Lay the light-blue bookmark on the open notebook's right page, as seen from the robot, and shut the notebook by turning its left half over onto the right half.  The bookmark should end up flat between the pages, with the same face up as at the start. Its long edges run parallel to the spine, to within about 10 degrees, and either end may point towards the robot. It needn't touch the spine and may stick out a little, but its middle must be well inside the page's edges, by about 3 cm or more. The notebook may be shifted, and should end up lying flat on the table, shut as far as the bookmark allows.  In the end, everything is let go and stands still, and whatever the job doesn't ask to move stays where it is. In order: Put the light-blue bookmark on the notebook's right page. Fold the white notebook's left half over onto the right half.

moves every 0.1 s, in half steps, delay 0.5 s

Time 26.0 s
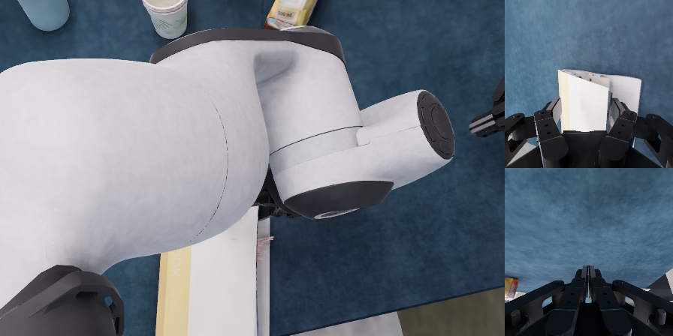C569 R584705343431571486519499402002e569573291 L500710314443582499582557499060e466575263

L541498501
L530478503
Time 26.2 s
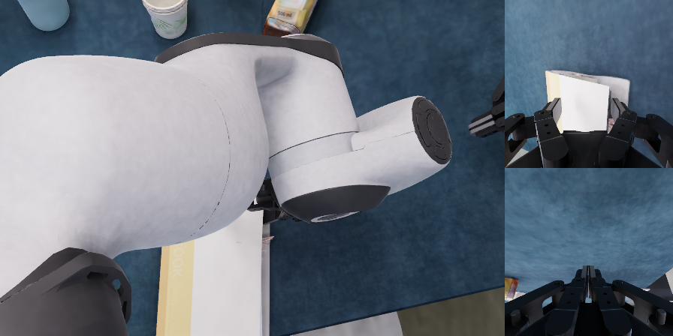C569 R584705343431571486519499402002e569573291 L502712314446584499584554499060e466576264

L519462505
L509438504501500494500
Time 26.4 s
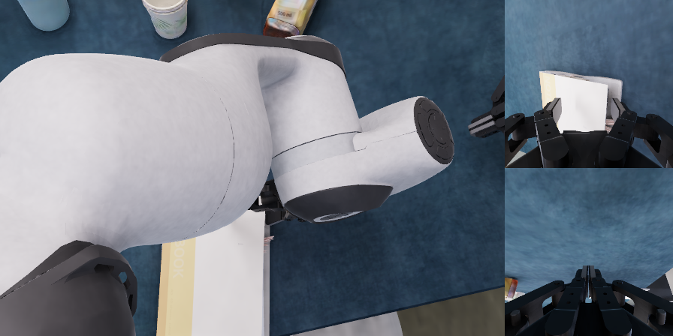C569 R584705343431571486519499402002e569573291 L505713315446584500584554499060e467578265

L508428502501500486500
L502430499500500482500
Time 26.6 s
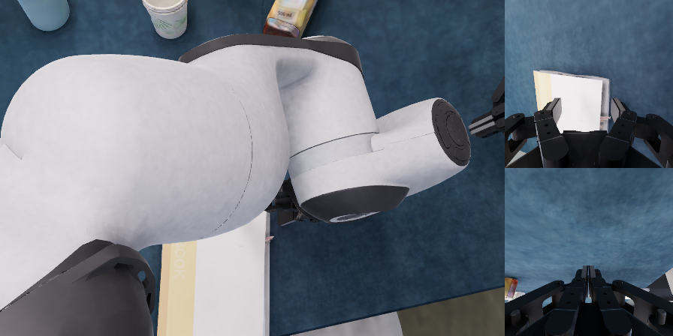C569 R584705343431571486519499402002e569573291 L509713314446584500584554499060e469579266

L496454499501500488500
L499468498501498488500
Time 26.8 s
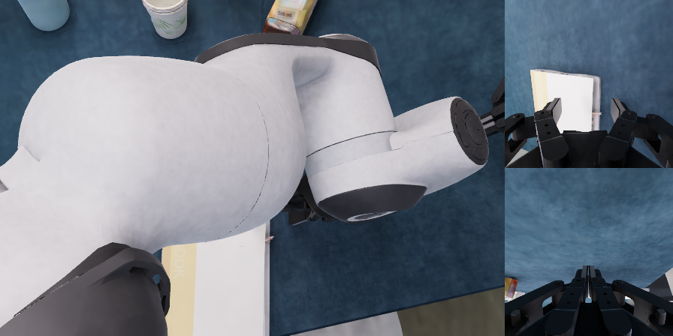C569 R584705343431571486519499402002e569573291 L512708315447585500585553499060e469577264

L499472498501498486500
L496464501499500485500
